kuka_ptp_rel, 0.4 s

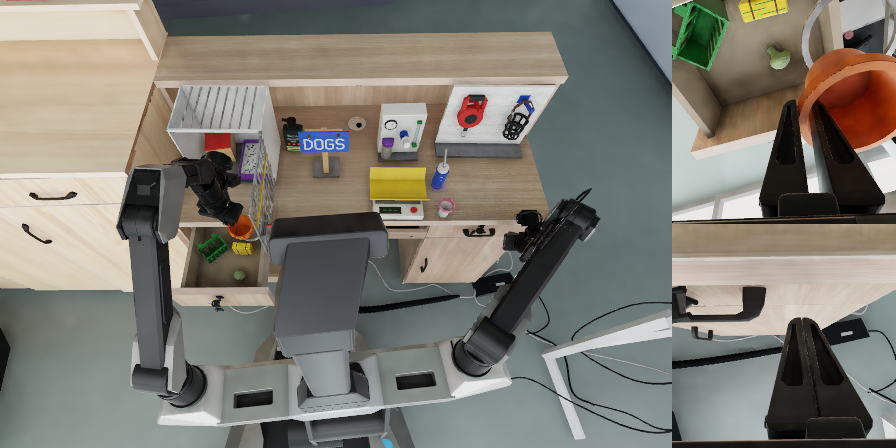R joints -45 155 -50 -61 32 -27, 336 -585 -41, 71 -7 -70, -9 -100 0, 0. L joints -12 132 -92 42 0 9, 383 239 108, 0 -5 -100, -36 -93 5, 7. Camera -109 -16 997, 46 -3 -89, -10 -100 -2

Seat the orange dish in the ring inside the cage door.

L: PTP_REL {A1 -1.11, A2 1.54, A3 -2.40, A4 0.88, A5 0.36, A6 -8.85}
L: GRIP(0.0)
